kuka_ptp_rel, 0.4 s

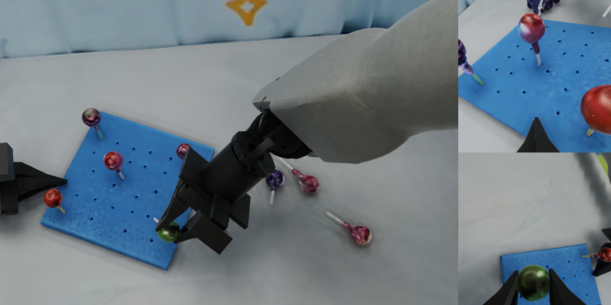R joints 46 -177 -28 114 -50 40 2, 393 125 104, -32 70 -64, 49 70 51, 26. L joints 3 55 -6 -100 28 3 74, 506 294 27, 14 -89 -43, -99 -9 -14, 0. Camera 159 73 770, 45 -4 -89, -9 -100 0

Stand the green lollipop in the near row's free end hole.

R: PTP_REL {A1 2.88, A2 0.69, A3 -0.74, A4 -2.37, A5 -20.02, A6 1.19, A7 10.78}
R: GRIP(13.3)
